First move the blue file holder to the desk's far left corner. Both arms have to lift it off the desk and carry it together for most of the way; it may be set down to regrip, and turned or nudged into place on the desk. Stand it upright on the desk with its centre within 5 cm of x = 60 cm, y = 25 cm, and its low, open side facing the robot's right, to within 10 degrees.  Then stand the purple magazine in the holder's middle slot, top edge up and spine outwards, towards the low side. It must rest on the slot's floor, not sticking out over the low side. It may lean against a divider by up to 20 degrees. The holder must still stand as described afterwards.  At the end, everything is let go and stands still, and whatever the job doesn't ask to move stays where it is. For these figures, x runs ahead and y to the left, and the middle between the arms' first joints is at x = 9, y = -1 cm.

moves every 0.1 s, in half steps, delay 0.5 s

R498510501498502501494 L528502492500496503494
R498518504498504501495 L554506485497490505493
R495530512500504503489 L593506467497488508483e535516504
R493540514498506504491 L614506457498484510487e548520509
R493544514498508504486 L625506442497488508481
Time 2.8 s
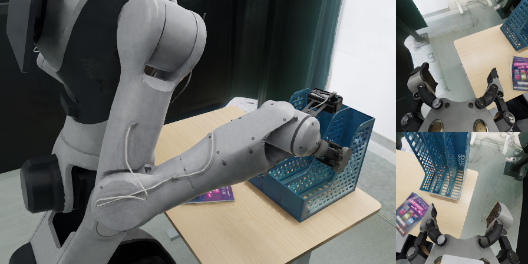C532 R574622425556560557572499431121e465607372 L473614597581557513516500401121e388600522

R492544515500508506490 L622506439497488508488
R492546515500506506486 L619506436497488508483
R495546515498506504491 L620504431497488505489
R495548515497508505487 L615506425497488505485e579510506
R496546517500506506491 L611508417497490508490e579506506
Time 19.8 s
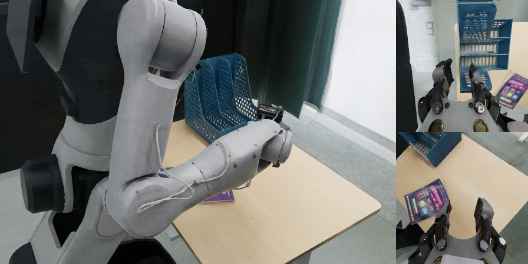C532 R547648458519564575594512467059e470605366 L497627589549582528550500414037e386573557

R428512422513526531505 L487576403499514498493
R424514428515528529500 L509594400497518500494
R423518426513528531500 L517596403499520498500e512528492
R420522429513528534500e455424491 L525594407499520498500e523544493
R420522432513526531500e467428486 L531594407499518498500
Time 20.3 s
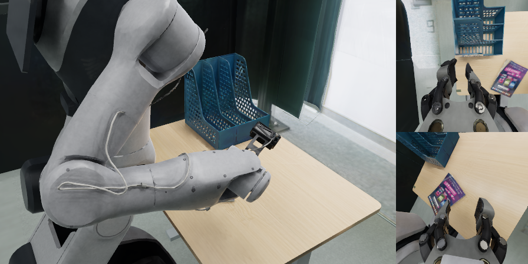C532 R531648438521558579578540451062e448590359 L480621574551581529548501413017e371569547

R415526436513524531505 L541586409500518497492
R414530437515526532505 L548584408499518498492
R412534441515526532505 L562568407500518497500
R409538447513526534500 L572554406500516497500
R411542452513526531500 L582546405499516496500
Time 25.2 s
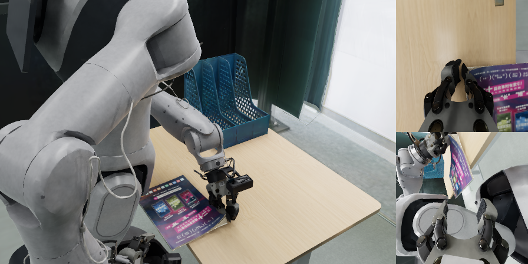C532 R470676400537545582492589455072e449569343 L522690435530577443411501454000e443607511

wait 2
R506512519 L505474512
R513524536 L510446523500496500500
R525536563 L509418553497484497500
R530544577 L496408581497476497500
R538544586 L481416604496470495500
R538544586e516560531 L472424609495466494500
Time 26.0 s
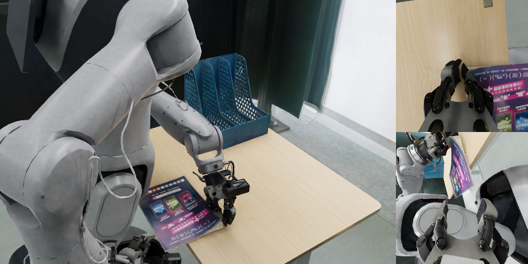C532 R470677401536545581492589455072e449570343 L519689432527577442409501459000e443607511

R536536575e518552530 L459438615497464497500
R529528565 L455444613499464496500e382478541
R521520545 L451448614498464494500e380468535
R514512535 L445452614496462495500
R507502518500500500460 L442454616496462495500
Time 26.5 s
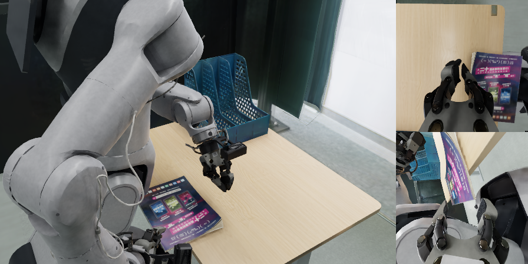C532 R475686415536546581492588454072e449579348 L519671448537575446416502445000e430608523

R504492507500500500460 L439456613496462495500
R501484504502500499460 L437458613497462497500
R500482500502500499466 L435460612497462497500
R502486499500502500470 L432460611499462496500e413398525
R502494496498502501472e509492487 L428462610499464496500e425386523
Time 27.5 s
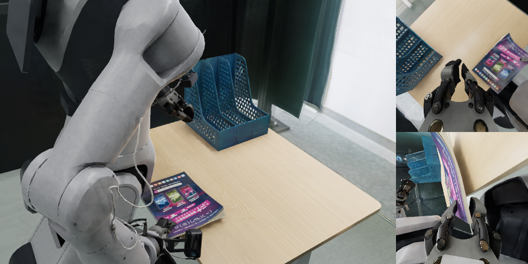C532 R481690430536544582492589456027e451587353 L491645510572568483475502403000e376576545

R511454506516500497480 L461488544498484501500e452480436
R520446514514500498485 L481490521499492498500e463500445
R527440525511500498489 L495496515
R536438535513500497492
R541440541511502498493
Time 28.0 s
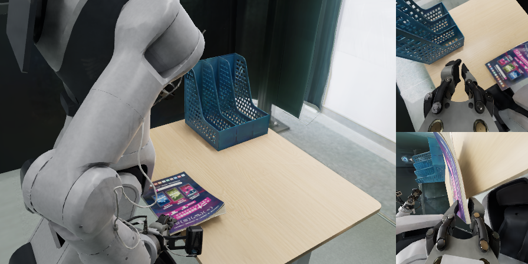C532 R482685431537539584493592461018e453586351 L475636533576565504504501400000e365549549

R537452537506500498493 Le489512478
R530460532506500498493 Le486516472
R517478517 L501498504
R508488506
R504494502
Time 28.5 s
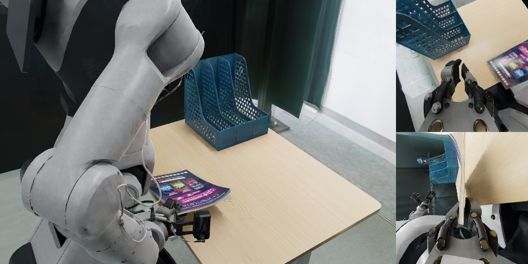C532 R488672437537529588494596471007e455583347 L472634537576565508509501400000e360547540

R504494502
R504494502
R504494502
R503496500
hold
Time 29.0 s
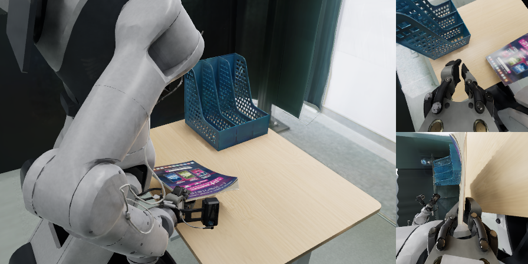C532 R492666441538526589495596474007e456582346 L472634537576565508509501400000e358548538

hold
hold
R521482509498492491493
R541464517497486484493
R569440530496478471493
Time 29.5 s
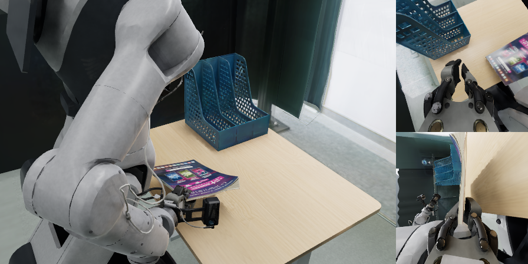C532 R493666441538526589495596474007e457582345 L472634537576565508509501400000e358549537

R581430541494470463493
R584424549496466459493
R579428551496466459493
R573432553495466457493
R571434555495468457493e563520506
R568436557496468459493e563526514
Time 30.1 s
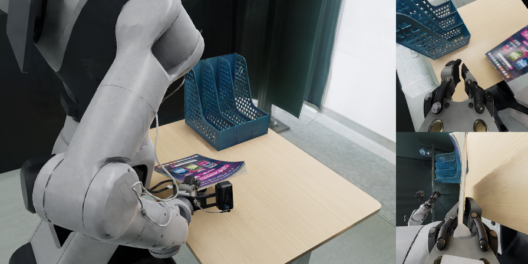C532 R499660445532525592507596472007e461580343 L472634537576565508509501400000e358549537

R566438562496468459493
R563440564496468459493
R560440567496468459493
R556442571496468459493
R557444572497470457493
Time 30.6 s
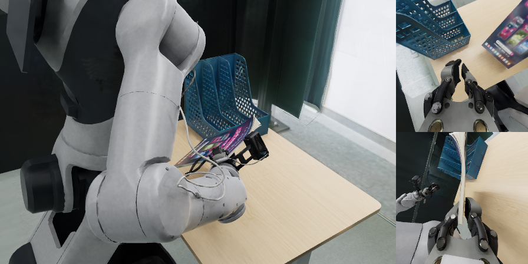C532 R517643457510522597549584476007e479582340 L472634537576565508509501400000e358549537

R554446575499470459493
R551446580497468460493
R547446589497468460493
R547446594497470460493e579526609
R542448601499470462493
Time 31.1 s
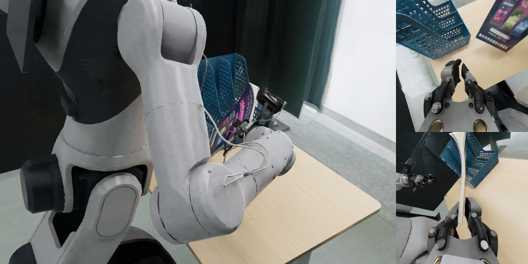C532 R531629474487529595582557494007e500591350 L472634537576565508509501400000e358549537

R538446608501468462493
R531452619500468463493
R526456628497470463493
R513464619499476472493
R502468607500482479493
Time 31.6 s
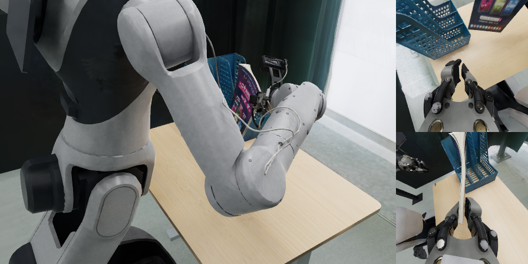C532 R542619494472542586595525519007e520597372 L472634537576565508509501400000e358549537

R497482579500490487493
R494488561500494494493e520466551
R496494532e517476522
R504498510
R504496505
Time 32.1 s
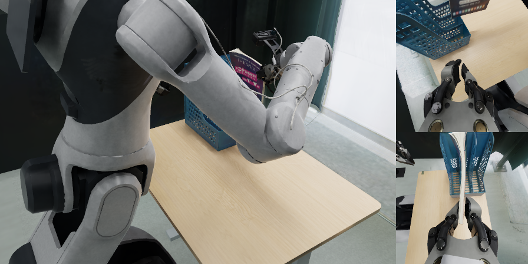C532 R548611520466555576590497543007e535593402 L472634537576565508509501400000e358549537

R503498503
R501498504
R501498504
R501496504
hold
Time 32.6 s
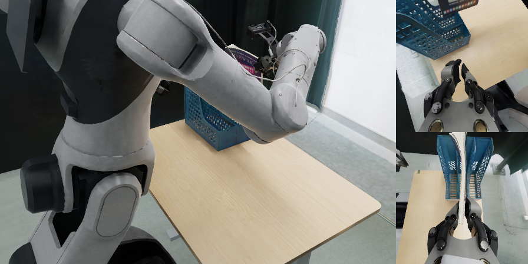C532 R547610530465556575588493547007e538588412 L472634537576565508509501400000e358549537

hold
hold
hold
R487500522
R474500541
R454502569
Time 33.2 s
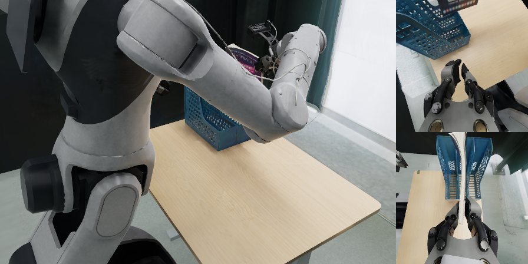C532 R547610530465556575588493546007e538588413 L472634537576565508509501400000e358549537

R446504587
R438514593e482484574
R439524592e478482572
R457562564
R469588540
R485594516
R490584504
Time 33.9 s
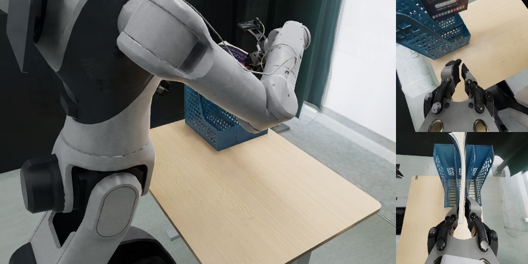C532 R539611545465556575589494546007e534588424 L472634537576565508509501400000e358549537

R496558498
R496546498
R497530500
R496522498e507492502
R499510498e509492498
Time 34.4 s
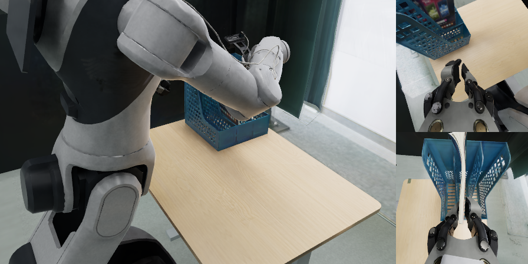C532 R532627558465556575588493546007e529587435 L472634537576565508509501400000e358549537

R505506496
R506502498
hold
hold
hold
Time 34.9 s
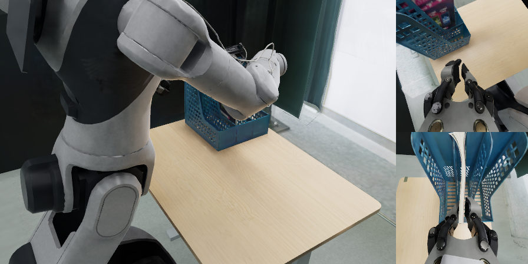C532 R530636558464555575588494546007e528587436 L472634537576565508509501400000e358549537

hold
R502502499499500498536
R502502499499500498536
R499502498500500500527
R499504498500500500508
R499504498
hold
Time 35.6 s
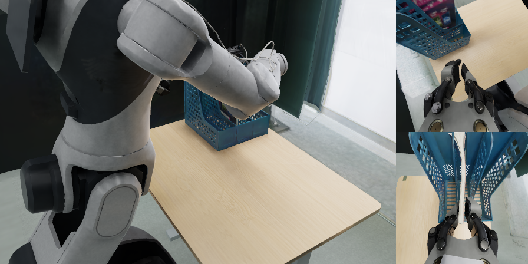C532 R531636557465556575588493546011e528586436 L472634537576565508509501400000e358549537

hold
R508488482
R517476464
R528460441
R532452424
R535450412
R532454409
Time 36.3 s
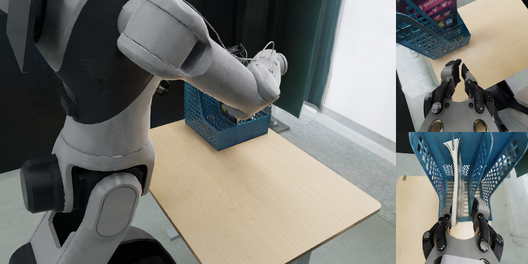C532 R531636557465556575588493547041e529586435 L472634537576565508509501400000e358549537

R526466417502500499506e530490413
R519474428502500499506e525486422
R514486443499500498505
R509490455
R504494478
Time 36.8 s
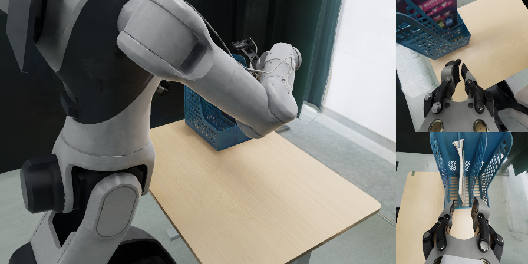C532 R537625540465556575588494547041e535589419 L472634537576565508509501400000e358549537

R503496492
hold
hold
hold
hold
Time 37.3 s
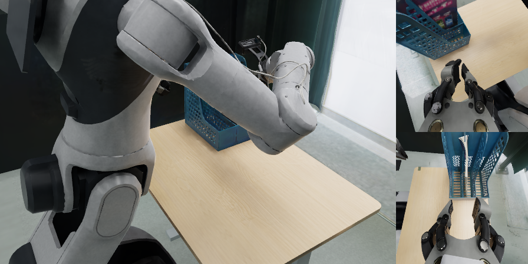C532 R540620526465556575588493547048e539588403 L472634537576565508509501400000e358549537

hold
hold
hold
hold
hold
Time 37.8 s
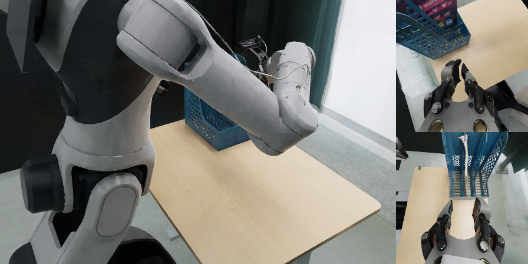C532 R540620525465556575588493547048e540587402 L472634537576565508509501400000e358549537

hold
hold
hold
hold
hold
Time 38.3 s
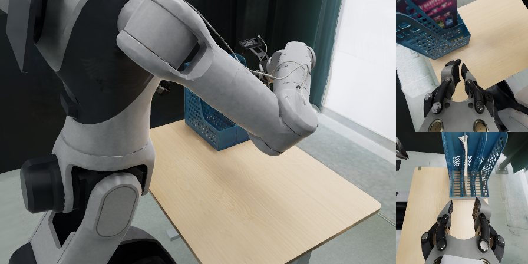C532 R540620525465556575588493547048e540588402 L472634537576565507509501400000e358549537

done
